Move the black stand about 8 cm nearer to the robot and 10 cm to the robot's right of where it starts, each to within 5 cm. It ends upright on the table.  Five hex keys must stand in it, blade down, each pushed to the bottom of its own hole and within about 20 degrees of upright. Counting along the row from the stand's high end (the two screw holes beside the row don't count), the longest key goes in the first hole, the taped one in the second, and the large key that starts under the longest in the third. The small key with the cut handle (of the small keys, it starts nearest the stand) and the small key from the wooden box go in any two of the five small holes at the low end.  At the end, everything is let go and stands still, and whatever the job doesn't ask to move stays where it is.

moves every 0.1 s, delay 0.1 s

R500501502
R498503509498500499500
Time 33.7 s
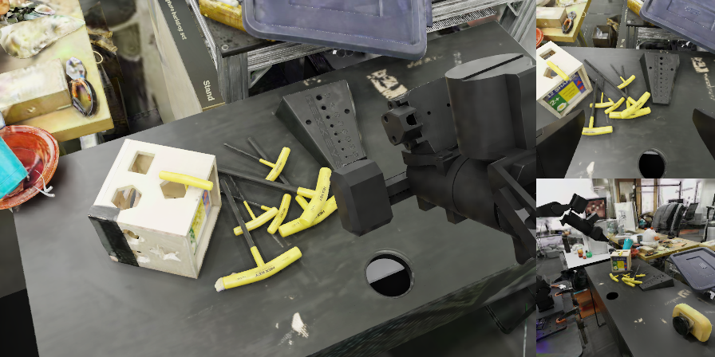C555 R531615337466565568589500545085

R497507518496501498500
R495511528495502497500
R495516535494502496500
R495523542493502496500
R496529546492502496500
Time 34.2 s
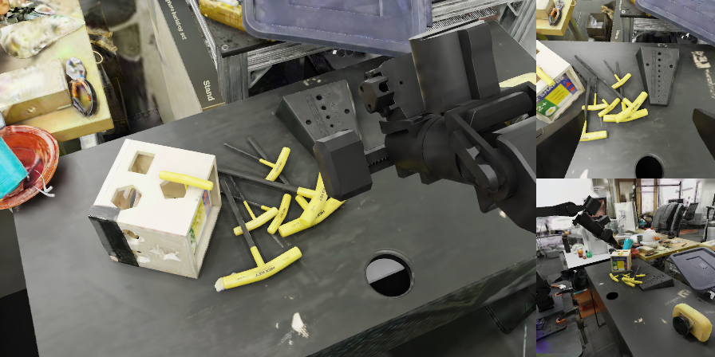C555 R529621349470572563590500543085

R498537550490502495500
R499543551490502495500
R501550550490502496500
R504556547490502496500
R507558543490502496500
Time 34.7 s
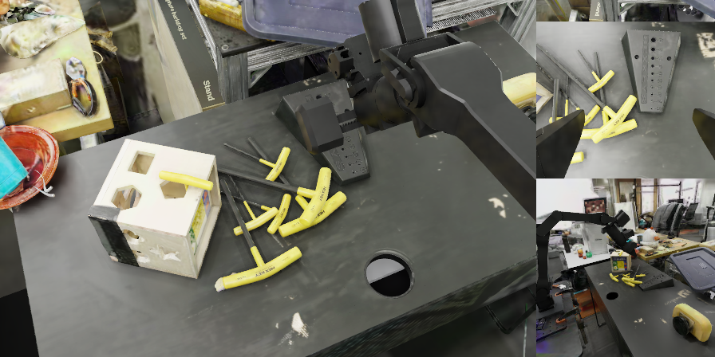C555 R528642374479584551592499539085

R508559537490502497500
R510557531491502498500
R510552525493502498500
R509544518494502498500
R506532513495501499500
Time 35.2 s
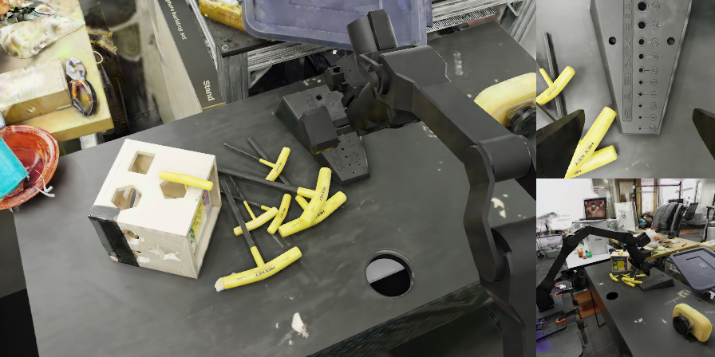C555 R533671389485592537593500536085

R504520507497500499500
R502508503
hold
hold
hold
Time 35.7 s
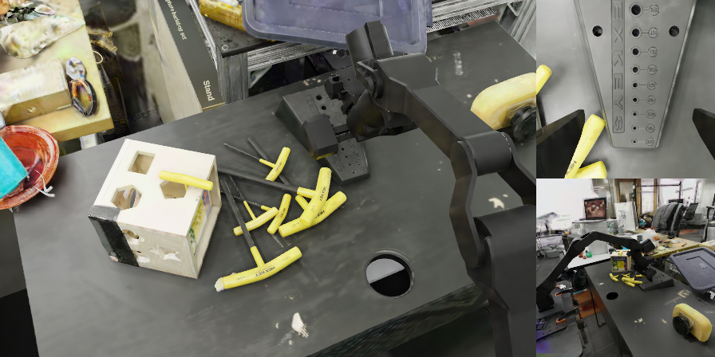C555 R534678392487593534593500536085

hold
R500504502
R500509502
R500508502
R500507502
R499507502
R498507502
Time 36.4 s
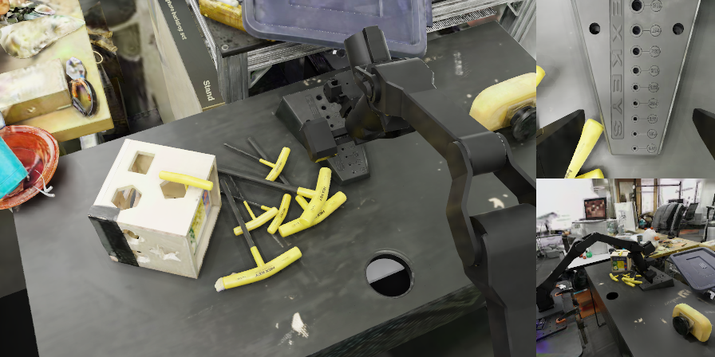C555 R534681393487593534593500536085

R500508502
R499506502
R499506501
R499504502
R500504501
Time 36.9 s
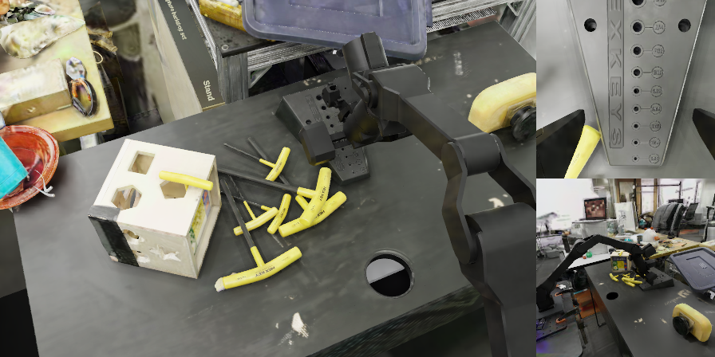C555 R533685393487593534593500536085

R499504501
R500503502
R500504502
R499504502
R499503502
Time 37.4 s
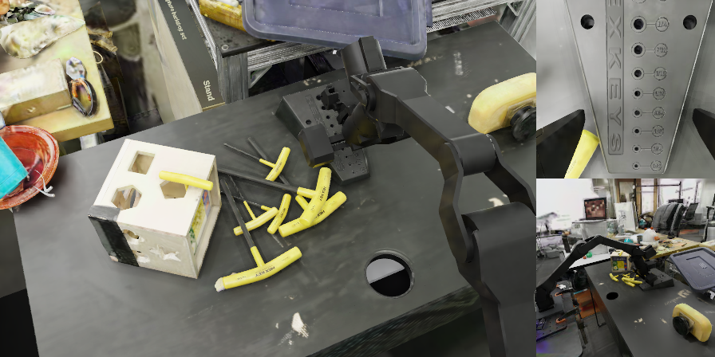C555 R533687394487593534593500536085

R500504502
R499502502
R499503501
R499504501
R499503501
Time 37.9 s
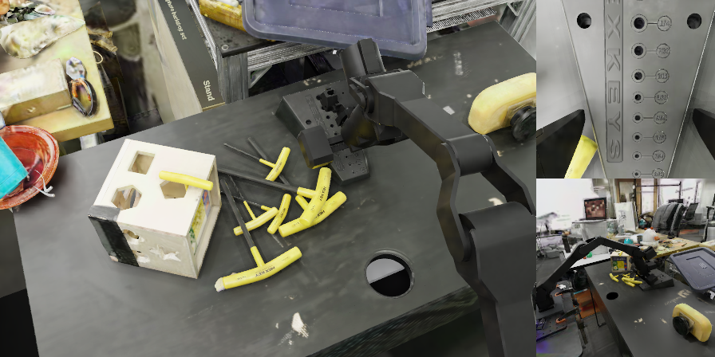C555 R533689395487593534593500536085

R500502501
hold
hold
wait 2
R500500500500500500460
R499500500500500500460
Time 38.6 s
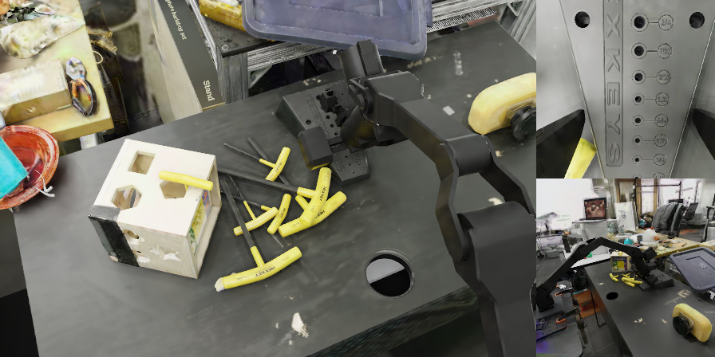C555 R533689395486593534593500536081

R500500500500500500460
R500500501500500500460
R500500500500500500460
hold
hold
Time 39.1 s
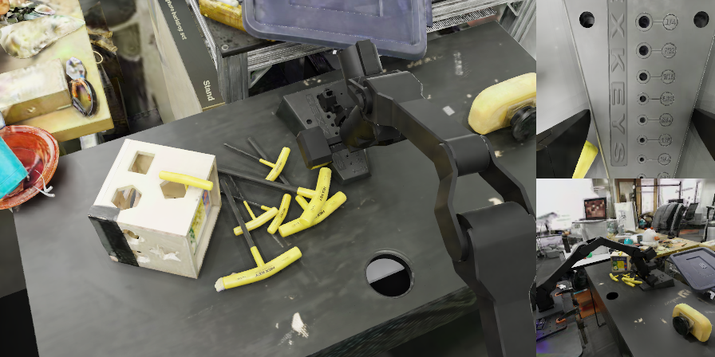C555 R533689395486593534593500536076

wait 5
R503500500
R505500500
R510499499
R513499499
R513500500
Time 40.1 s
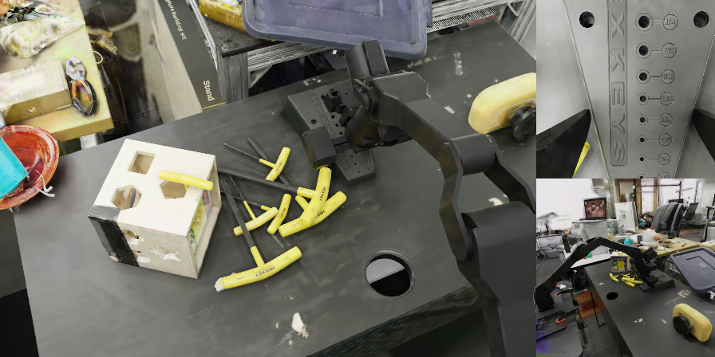C555 R535689395487593534593500536076

R512499499
R513499498
R515499497500501500490
R515499498
R509499499
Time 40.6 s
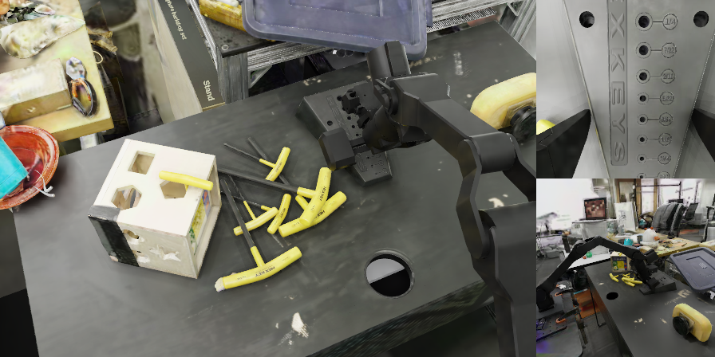C555 R543689394487593534594500535076

R508499498
R511499497
R514500496500501500490
R515500496
R512500496
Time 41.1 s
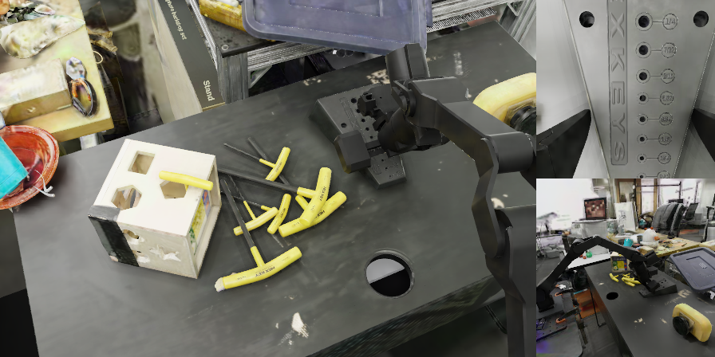C555 R549689392487593534594500534076

R511499496501501500490
R510499497
R510499497
R511499497
R509500497500501500490
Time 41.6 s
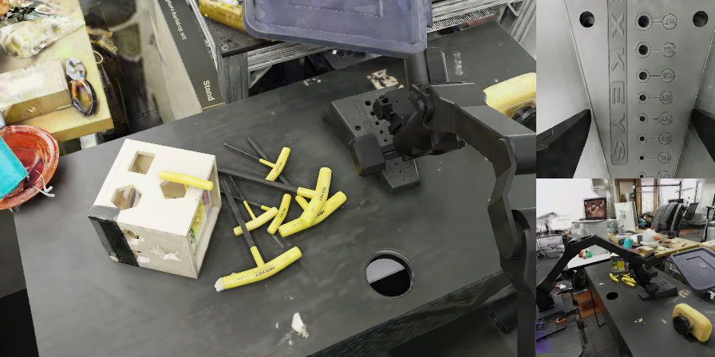C555 R554689390488593534594500533075

R507499498
R506499498
R504499499
R503499499
R504499499
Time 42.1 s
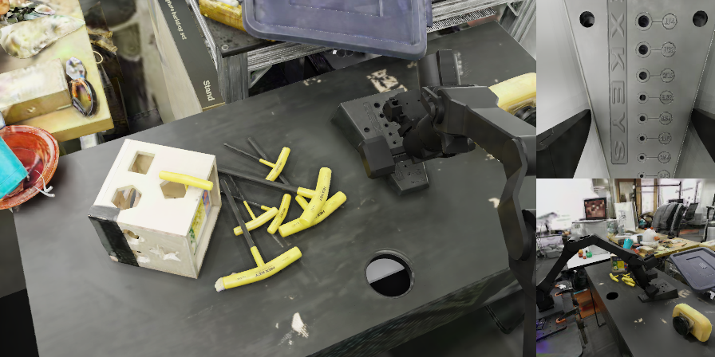C555 R558689389488593535595500532075

R505499499
R505499499
R505499500500501500490
R504499499
R503499499
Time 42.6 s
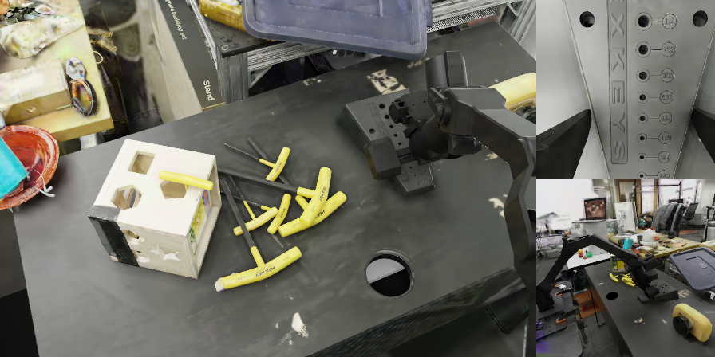C555 R560689389488593534595500532075

R504500499
R505499499
R504499499
R504500499
R503500499501501500490
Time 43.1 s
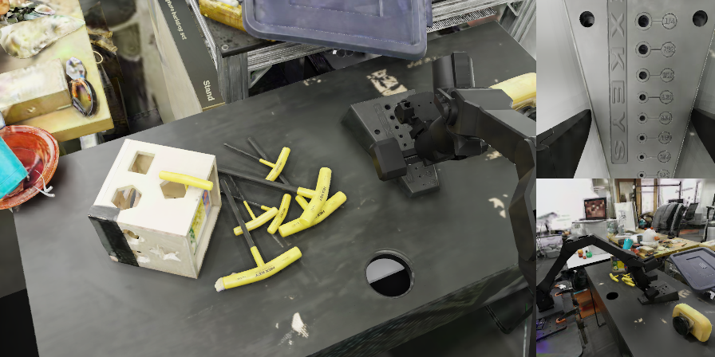C555 R562689388488593534595501531075

R503499499
R504499499
R502499499
hold
hold
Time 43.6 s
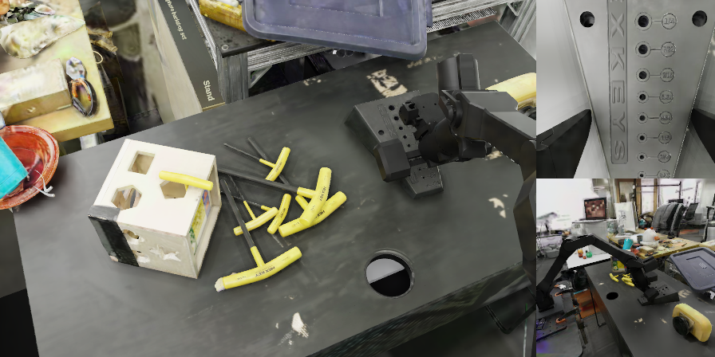C555 R564689388488593535595501530075

hold
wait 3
R500500500500500500514
R500501500500500500513
R500501500500500500512
hold
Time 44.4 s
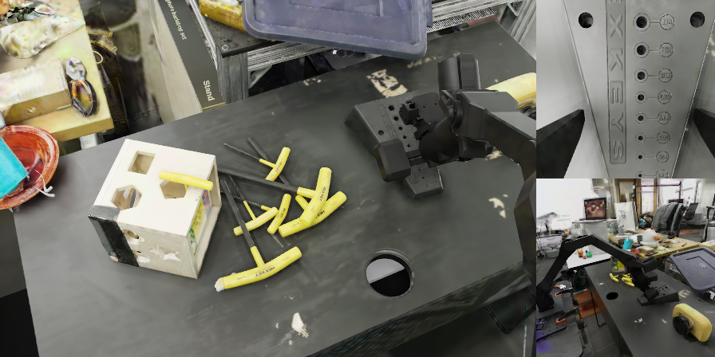C555 R564689388488593535595500530087

hold
hold
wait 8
R501489496
R503478491
R503473489
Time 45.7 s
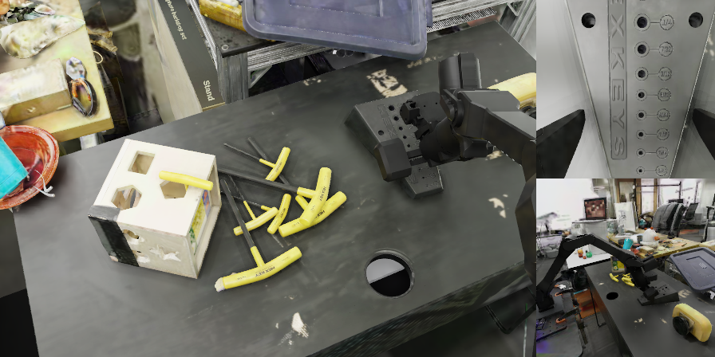C555 R564686387488593535595500530085

R504474488
R504475488499500500460
R503474488499500500460
R502483494500500500460
R501494499501500500473
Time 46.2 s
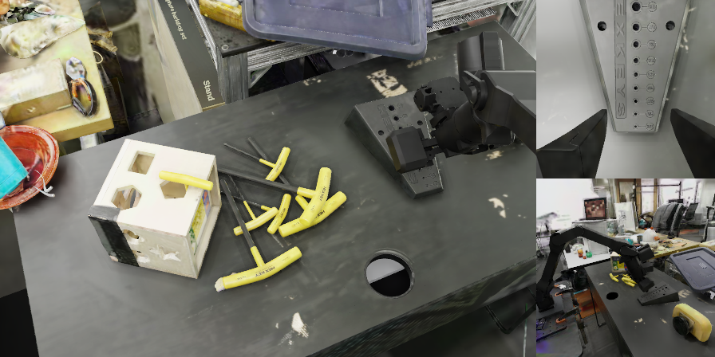C555 R566673381488593535595501530039

R500500500500500500494
hold
hold
hold
hold
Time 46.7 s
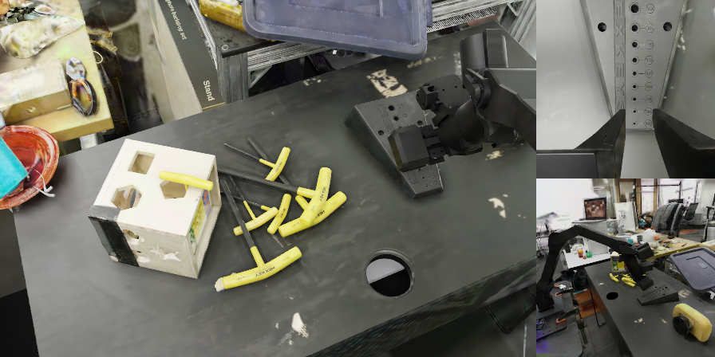C555 R566672381488593535595500530021

R485501504501494500500
R445505513503478502500
R397511516505460505500
R361515506507448507500
R355516490508446507500
R374514479508453507500
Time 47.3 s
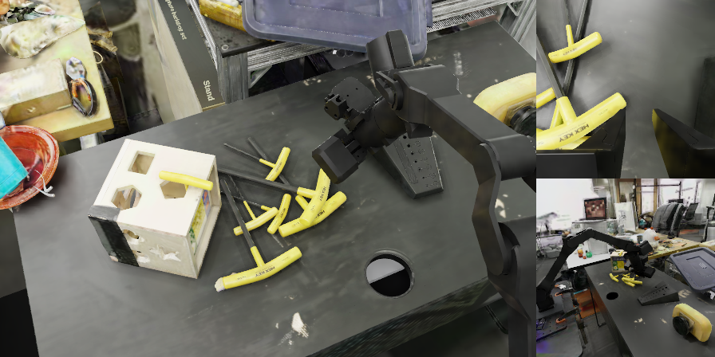C555 R523678384463589528564502577021

R418510480505470505500
R467504491502488503500
R495500500
R502499502
hold
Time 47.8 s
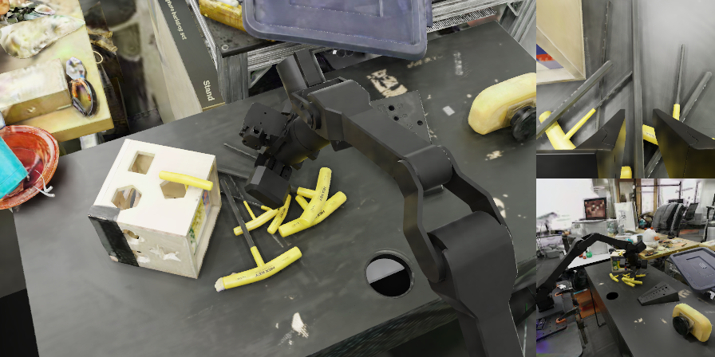C555 R496681379449584517532501595021

hold
hold
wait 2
R499504502
R496508502
R497507502
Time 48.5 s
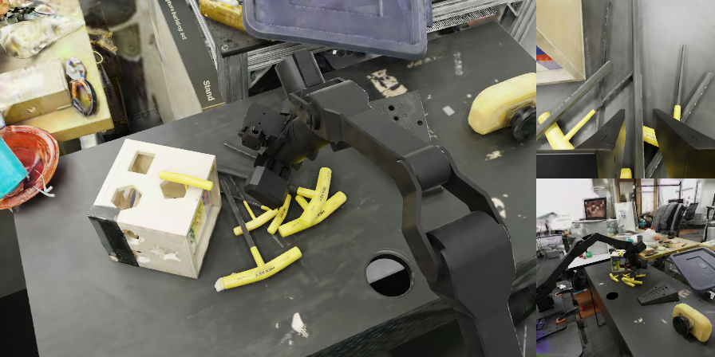C555 R495682379449584517532501595021

R497505503
R497505503
R497507502
R498506503
R497505502
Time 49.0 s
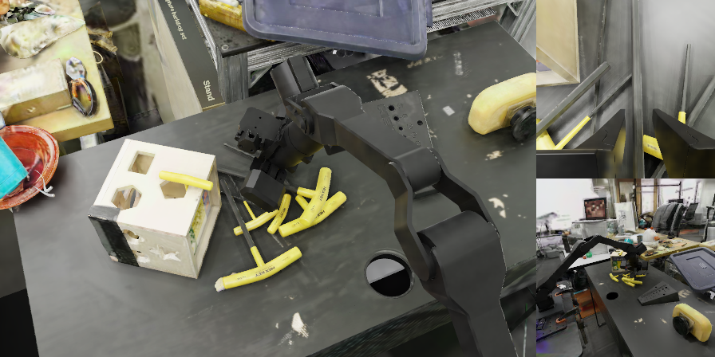C555 R494685380449585516532501595021

R498504502
R498504502
R499503502
R498503501
R498504501
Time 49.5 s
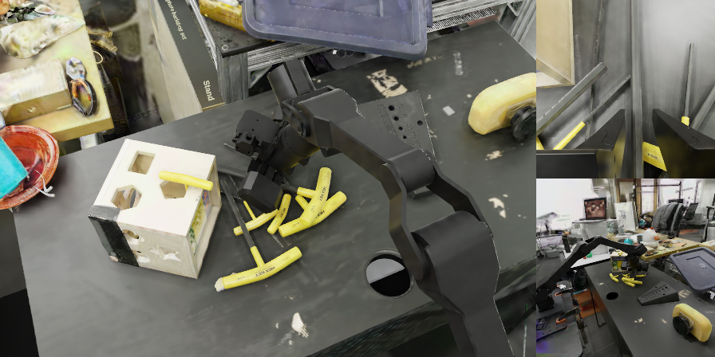C555 R493687380449585516532501595021

R498504501
R498504502
R498504502
R499504502
R499502501
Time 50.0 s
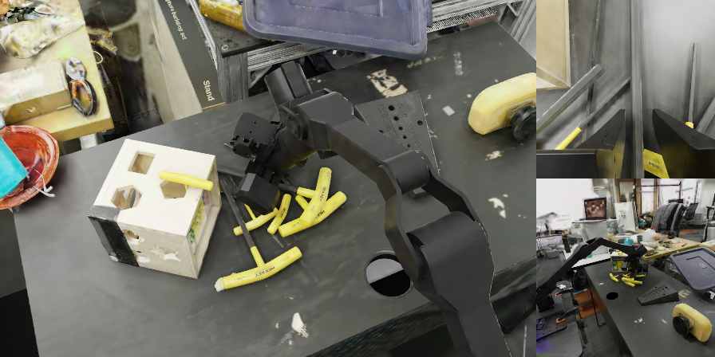C555 R492689381449585516532501595021

R499503501
R499504501
R498503501
R499501500
hold
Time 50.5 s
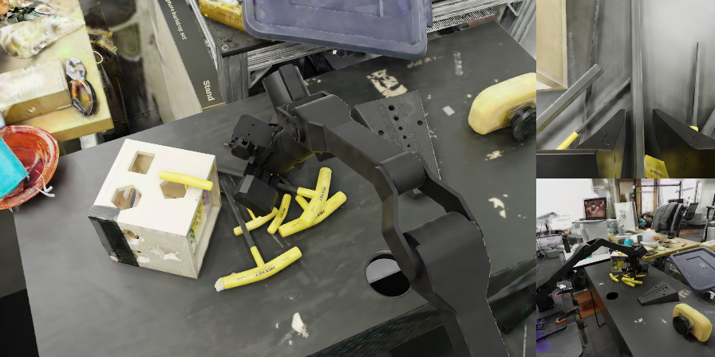C555 R491691381449585516532501595021

hold
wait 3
R500500500500500500479
R500500500500500500479
R500499501500500500492
R500500500500500499494
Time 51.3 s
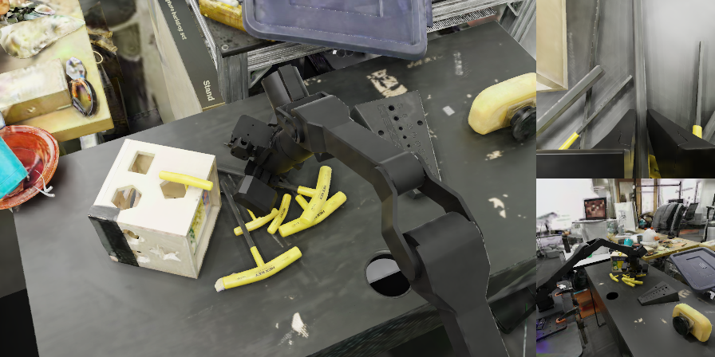C555 R491691381449585517532501595007

R500499501501500500494
R500500500500500500494
hold
hold
hold
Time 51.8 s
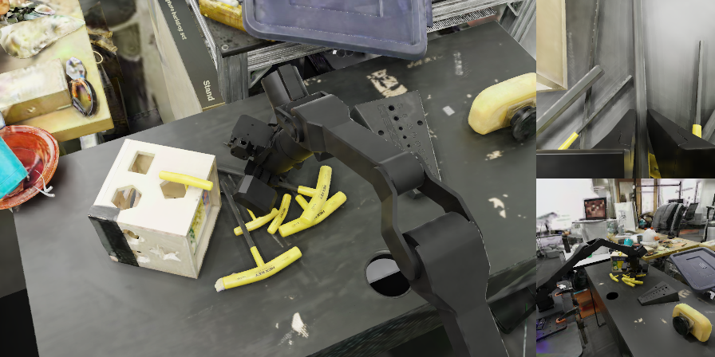C555 R491691381450585517532501595007

hold
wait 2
R503487501502499499494
R505473502503497499494
R511468505508493496494
R516469508513489494494
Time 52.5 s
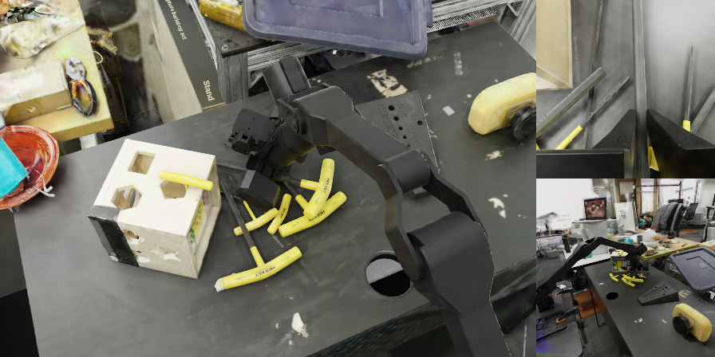C555 R493685382450585518529497596007

R519474509515487493494
R520477509515488492494
R522478510515488491494
R524478511515488491494
R526479511514488491494
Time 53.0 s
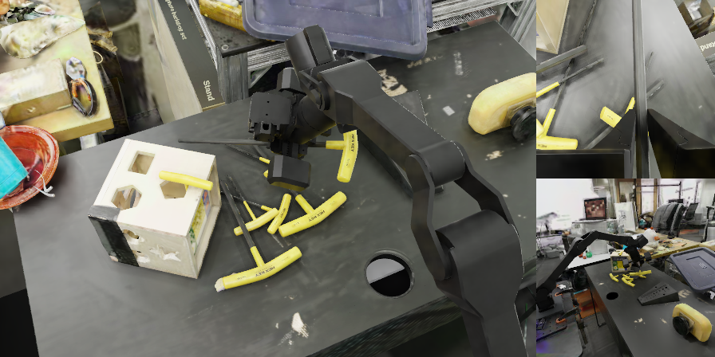C555 R502673387456585529506471596007

R527480512514489490494
R527480512514489489494
R528480512514489488494
R528479512514489488494
R528480512513490488494
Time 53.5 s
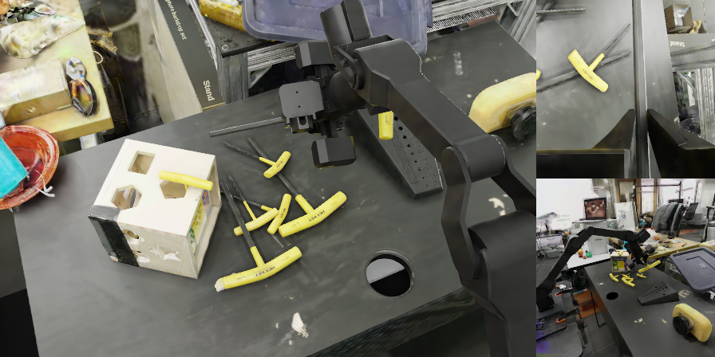C555 R515663393463584541480450584007

R527479512513490488494
R526479512513490487494
R525479511513489486494
R524480511512489486494
R523480510511490486494
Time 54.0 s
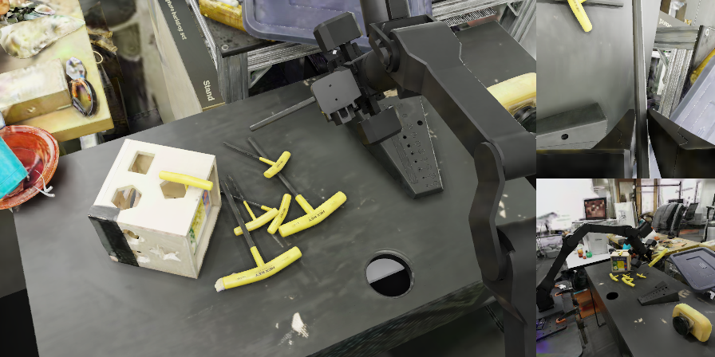C555 R528653399472580552454441566007

R522480510511490485494
R521481509512490485494
R519483509511490485494
R518484508510490484494
R517484508510490484494
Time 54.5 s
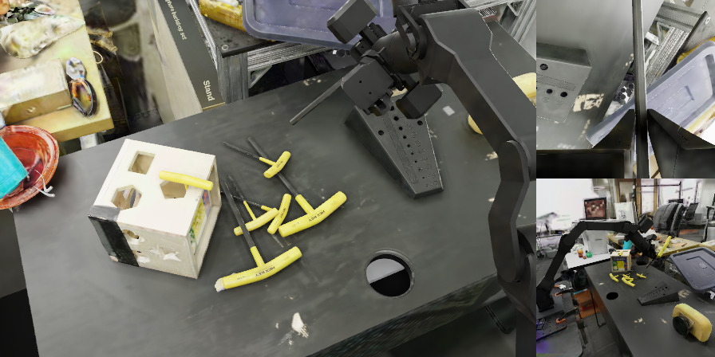C555 R538645404480575563429445544007

R515486506510490484494
R513487506510491484494
R513490506509491483494
R512490505509491483494
R511493504508492484494
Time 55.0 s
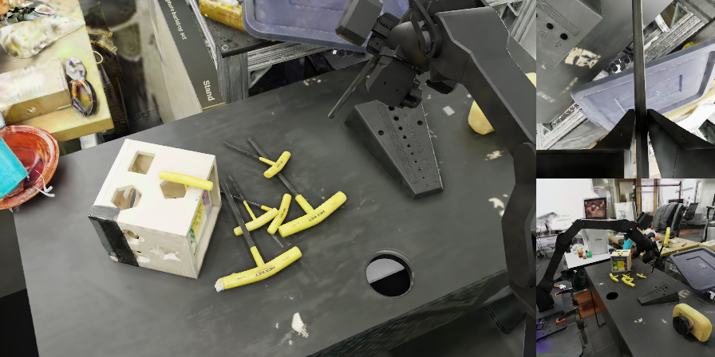C555 R545639407488569572410462521007

R509496503507493486494
R505497502506494489494
R505498502506494488494
R506498503507494486494
R504499502505495489494
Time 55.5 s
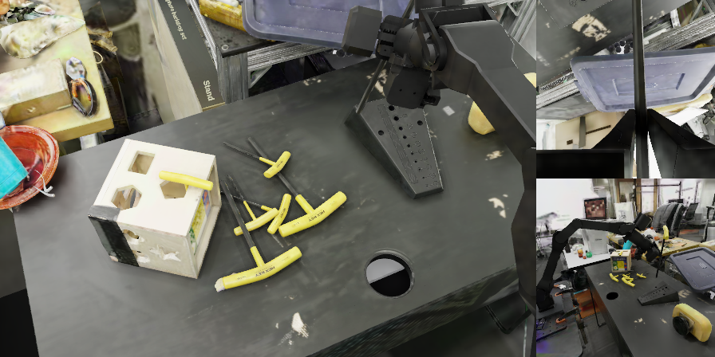C555 R549637409493562578402481506007

R504501502503496492494
R503502501503497494494
R503502502503497494494
R503503502503498494494
R503502501503498493494
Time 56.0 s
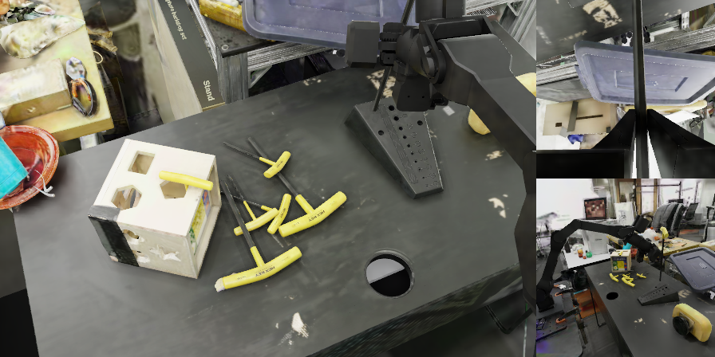C555 R550638410495558582400495498007

R502501501502498495494
R502501501
R503500502
R503502502
R502502502
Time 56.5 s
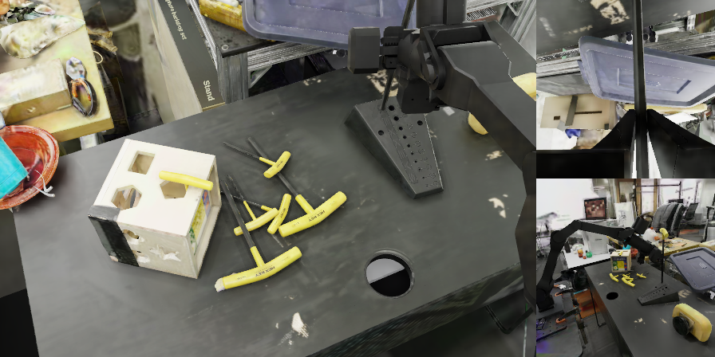C555 R551639410497556583400500496007

R503502502
R503501502
R502501501
hold
hold
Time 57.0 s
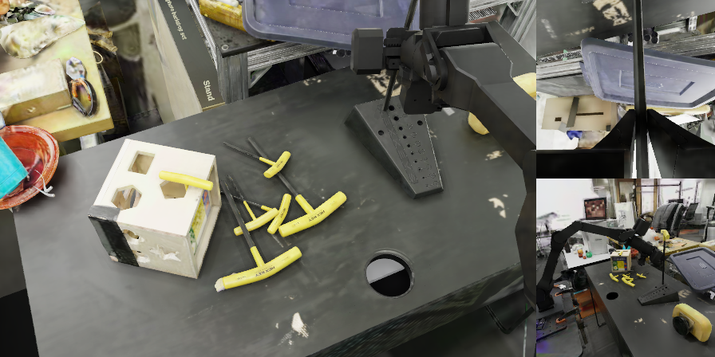C555 R552640411497556583400500496007

hold
R501500501
R502501502
R503502503
R503501503
R503500503
R504500503
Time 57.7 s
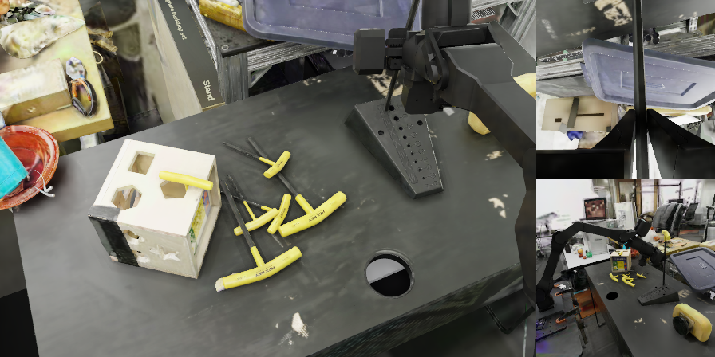C555 R553641412497556583400500496007

R504502503
R503501502
R503501502
R502501503
R503502503
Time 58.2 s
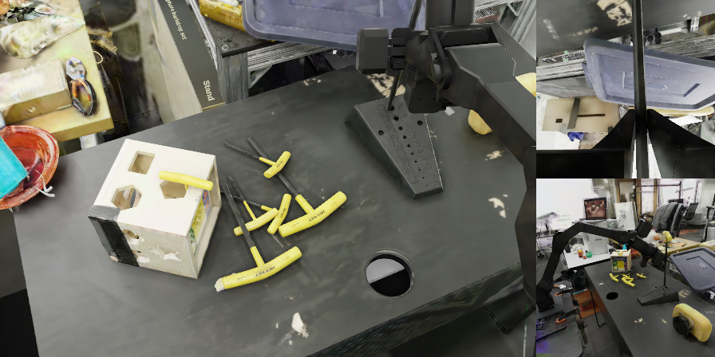C555 R555642413497556583400500496007

R503501502
R503500502
R502503503
R501501503
R502502503
